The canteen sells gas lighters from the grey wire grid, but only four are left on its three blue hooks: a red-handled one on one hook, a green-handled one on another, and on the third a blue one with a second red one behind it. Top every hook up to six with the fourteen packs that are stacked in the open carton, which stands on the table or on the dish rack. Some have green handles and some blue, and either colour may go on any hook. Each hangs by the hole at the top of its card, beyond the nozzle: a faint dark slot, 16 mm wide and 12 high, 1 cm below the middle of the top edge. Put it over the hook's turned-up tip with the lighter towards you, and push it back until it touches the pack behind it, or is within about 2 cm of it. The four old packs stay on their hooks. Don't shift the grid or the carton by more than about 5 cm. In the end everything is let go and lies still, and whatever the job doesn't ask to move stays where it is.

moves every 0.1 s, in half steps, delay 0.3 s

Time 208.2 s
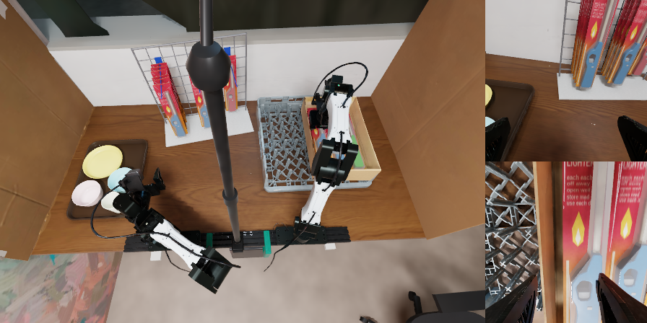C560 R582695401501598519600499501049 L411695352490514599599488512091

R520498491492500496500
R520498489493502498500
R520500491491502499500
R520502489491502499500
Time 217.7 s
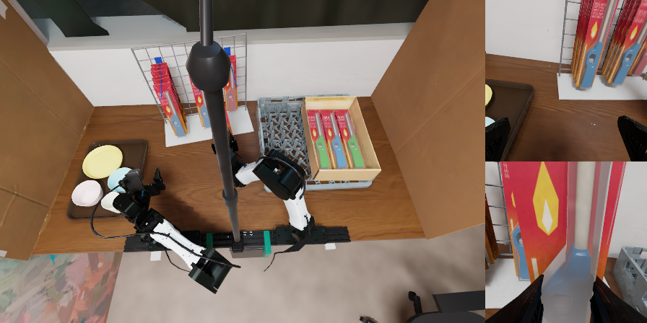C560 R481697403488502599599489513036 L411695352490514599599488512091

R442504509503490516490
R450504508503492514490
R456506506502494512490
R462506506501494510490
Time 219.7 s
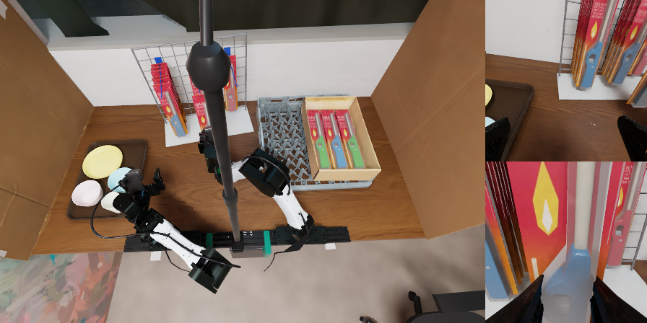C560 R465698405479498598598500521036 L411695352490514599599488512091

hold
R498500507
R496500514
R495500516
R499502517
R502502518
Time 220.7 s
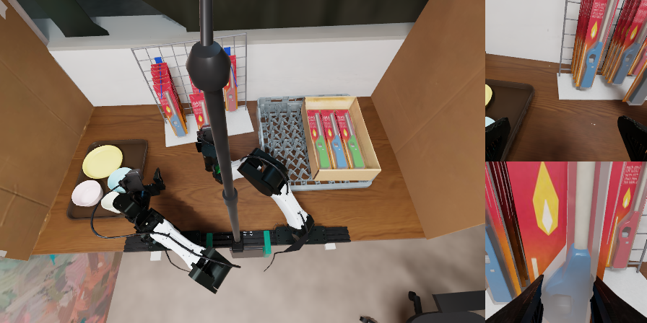C560 R462698407478498597597500522036 L411695352490514599599488512091

R509502510
R509500510
R509500510
R509500508
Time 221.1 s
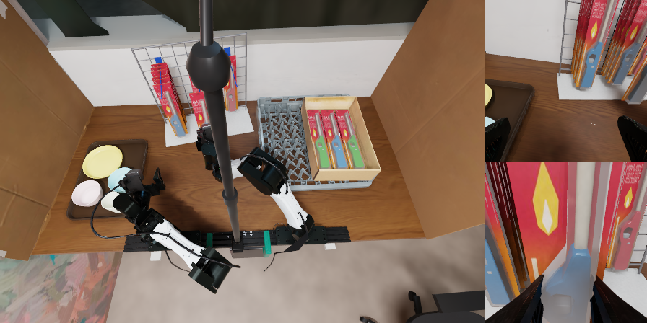C560 R462698409478498597597500522036 L411695352490514599599488512091

R506500504
hold
hold
hold
R500502506
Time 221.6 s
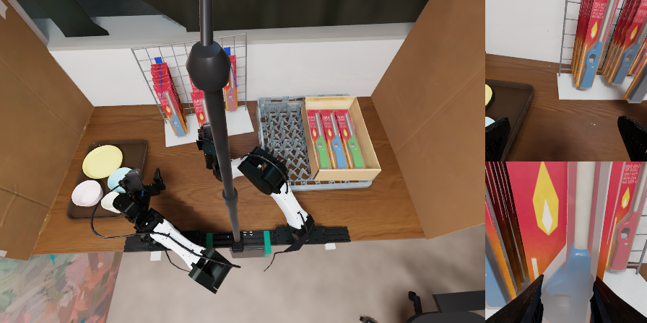C560 R463698410479498598598500521036 L411695352490514599599488512091

R499502511
R499502515
R499500517
R499500515
R496502514
R496504514
R494504515
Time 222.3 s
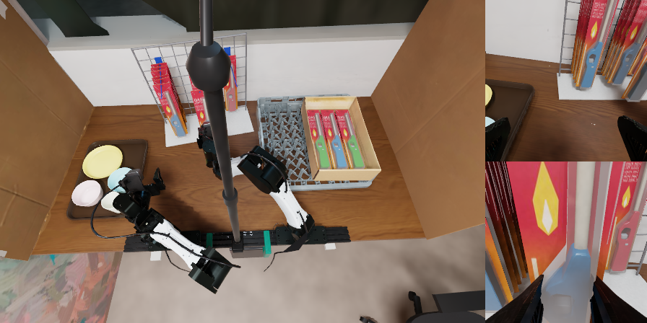C560 R463698412479498598598500521036 L411695352490514599599488512091

R494504515
R494502515
R493502517
R494502519
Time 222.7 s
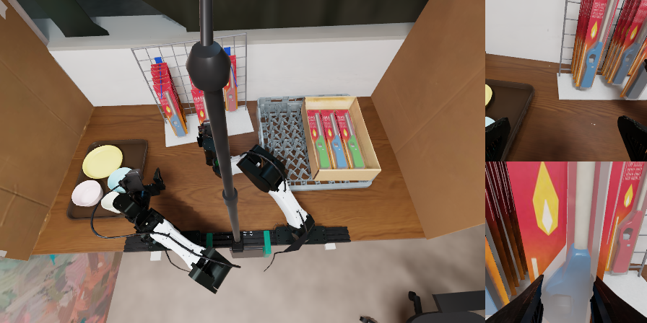C560 R463699415479498598598500521036 L411695352490514599599488512091

R492500528
R490500535
R488498540
R490498539
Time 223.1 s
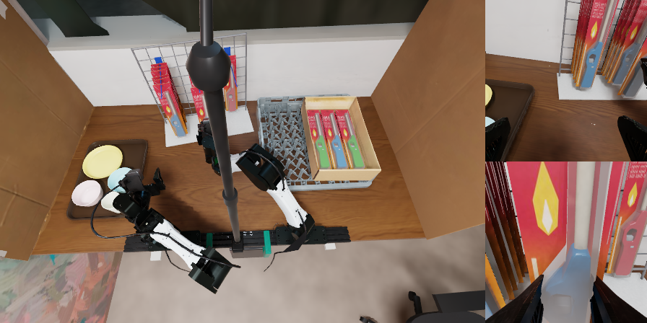C560 R462700418479498598598500521036 L411695352490514599599488512091

R490498533
R492498526
R492500520
R493500517
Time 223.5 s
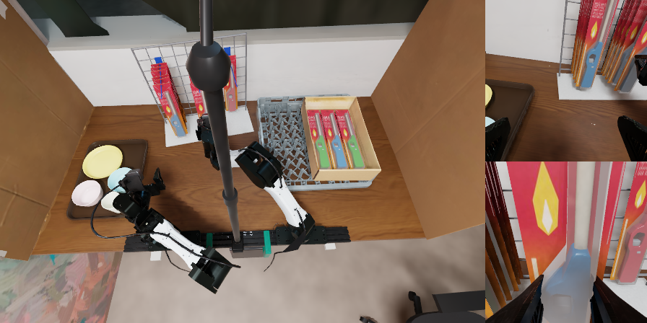C560 R461700425479498598598500521036 L411695352490514599599488512091

R495502516
R497502516
R497502516
R497498509
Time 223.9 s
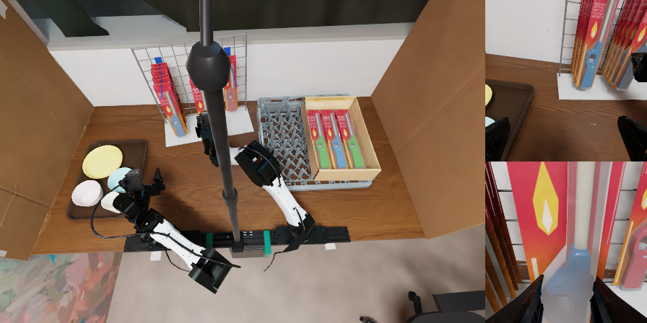C560 R460700428479498598598500521036 L411695352490514599599488512091

R499494503
R498492501
R498492501
R498492501
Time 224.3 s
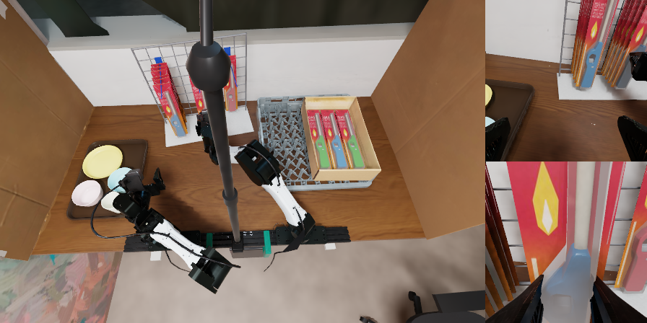C560 R460701430479498598598500521036 L411695352490514599599488512091

R498490501
R500492500
R500492500
R500494500
R500494500
R500494500
R500494500
R500494500
R500496500
R500496500
R500496500
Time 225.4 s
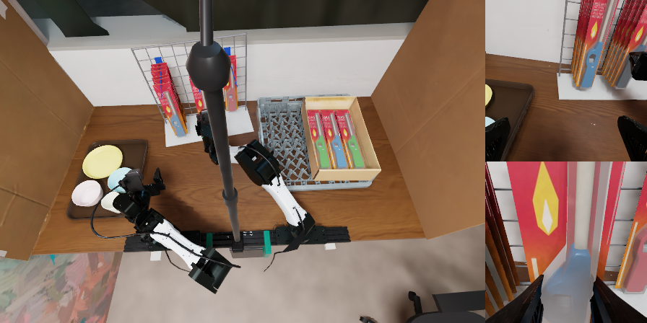C560 R459701430479498598598500521036 L411695352490514599599488512091

R500496500
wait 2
R500498500502502499515
R500498500502502499515
R502498499500502500513
R501506497
R501506497
R501506497
R506482460503502503500
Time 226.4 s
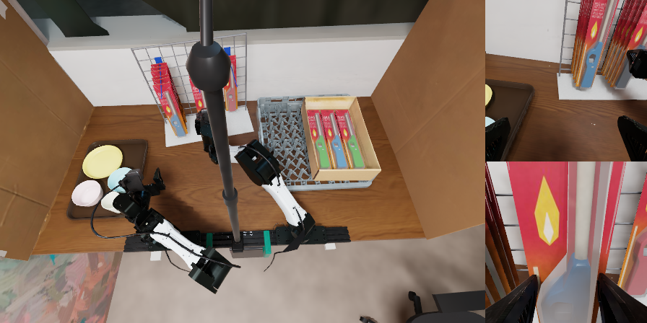C560 R459699431479497598598501521049 L411695352490514599599488512091

R510456423506502506500
R530462406502502506500
R536468404499500504500
R548486421496502501500
R566506446491504497500
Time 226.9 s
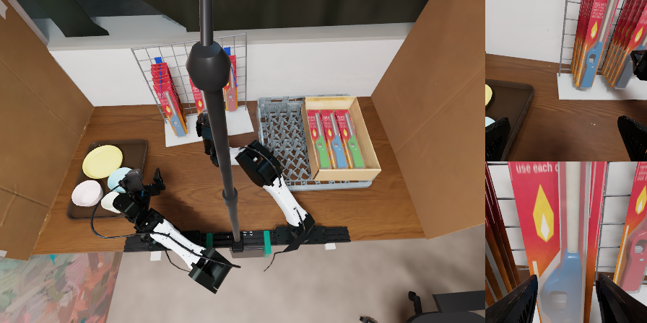C560 R461697425480495598598503521049 L411695352490514599599488512091

R579514459488502496500
R588510467486502496500
R563506479489500499500
R566504482489500499500
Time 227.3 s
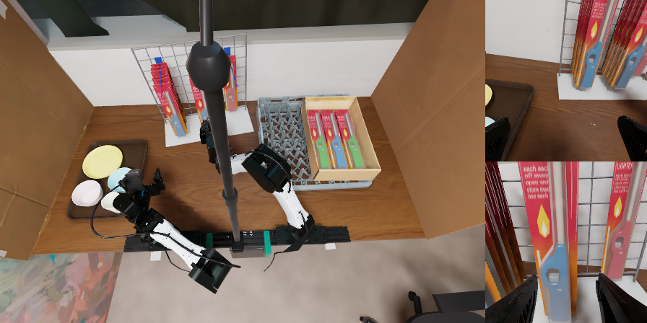C560 R468694413479497598598503521049 L411695352490514599599488512091

R570512477489498497500
R583512470486498496500
R587506471487498498500
R585504472485498499500
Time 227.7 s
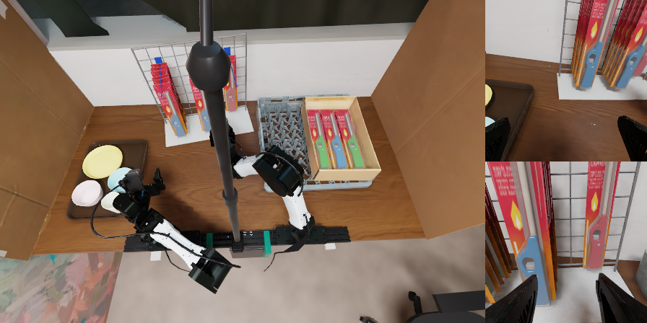C560 R479694410482503598598502518049 L411695352490514599599488512091

R584508472484496497500
R584508472484496497500
R583510470484496497500
R580512469484496497500
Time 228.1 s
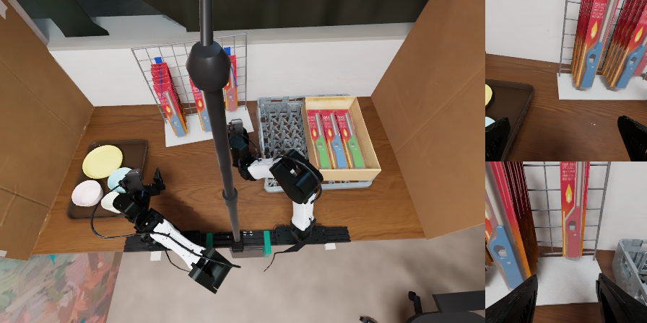C560 R494693407484510598599500516049 L411695352490514599599488512091

R578512470484496495500
R579514472482496496500
R577514472484496495500
R574504475484494495500
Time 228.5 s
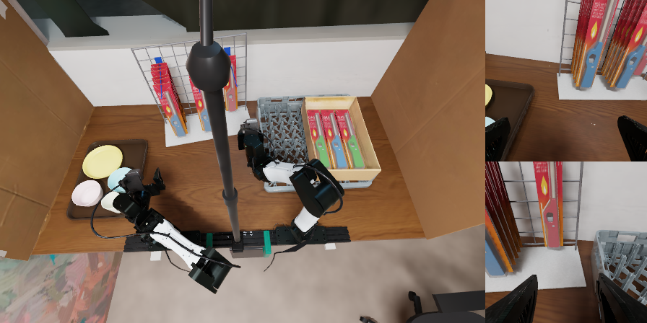C560 R509692403485519597599499515049 L411695352490514599599488512091

R573498478483494493500
R570492481485494494500
R566488484487494494500
R567488486485494492500
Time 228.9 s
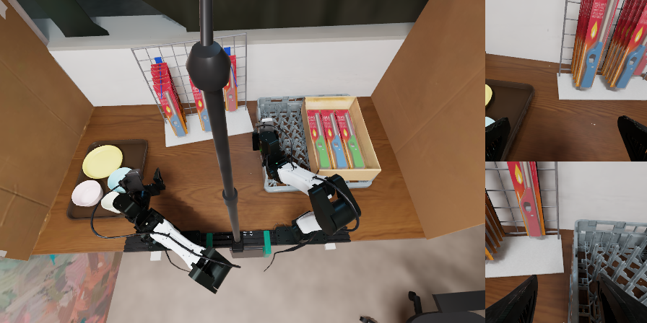C560 R524691400488528595599498513049 L411695352490514599599488512091

R568480490485492492500
R537472496495492497500
R535476499494490496500
R549492494485492492500
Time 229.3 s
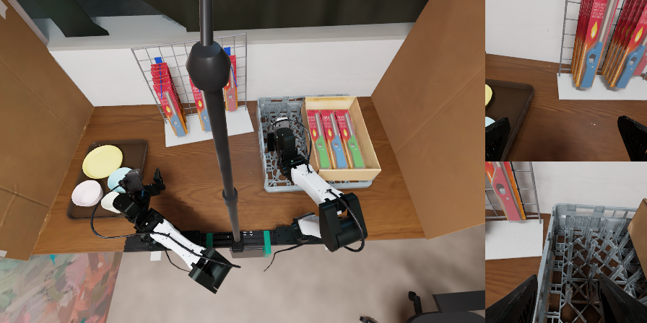C560 R539692397493540591599495510049 L411695352490514599599488512091

R570496496480496492500
R542484499492494494500
R540484501490492495500
R552492498483494493500
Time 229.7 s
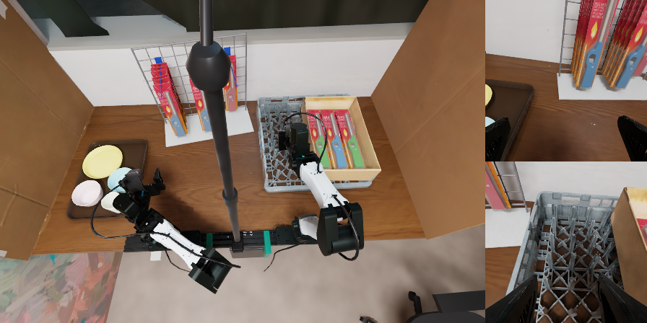C560 R550691396495549587599494509049 L411695352490514599599488512091

R572492501479496492500
R546496506485494494500
R546498506485492494500
R555500501479494494500
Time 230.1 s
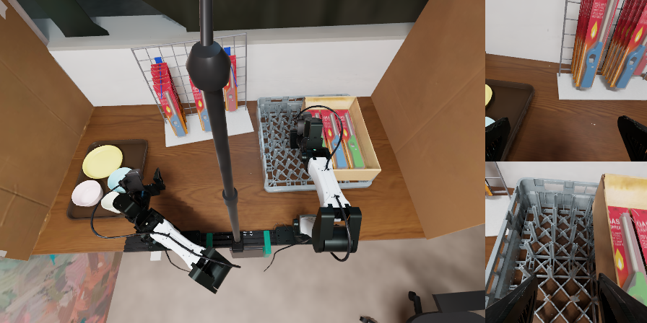C560 R562690395499558581599492507049 L411695352490514599599488512091

R572498501477498493500
R548496505485494494500
R551498506484494495500
R559502501477496495500
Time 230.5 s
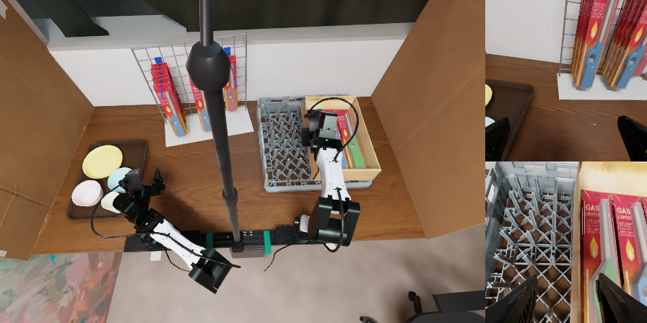C560 R573690394502568574599491505049 L411695352490514599599488512091

R577502504475498494500
R551502506484496495500
R552502506482496496500
R561506499476498497500
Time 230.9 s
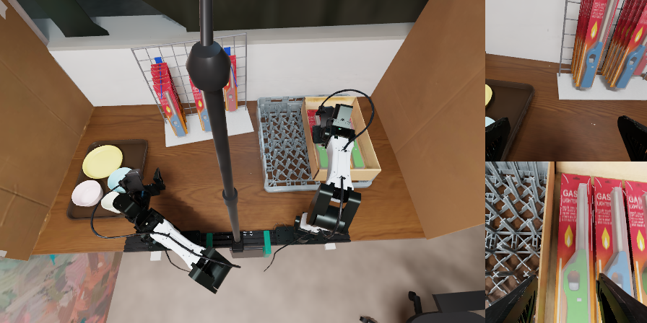C560 R584689393505577564599490504049 L411695352490514599599488512091

R576506500473500496500
R580510499473500494500
R583510498470500491500
R579510497472502490500
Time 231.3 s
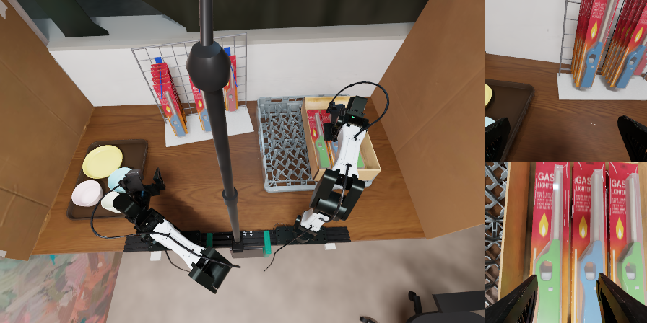C560 R595689393508584553599489503049 L411695352490514599599488512091

R579514497470502493500
R572516495471502495500
R566516497473500496500
R552516498480500496500
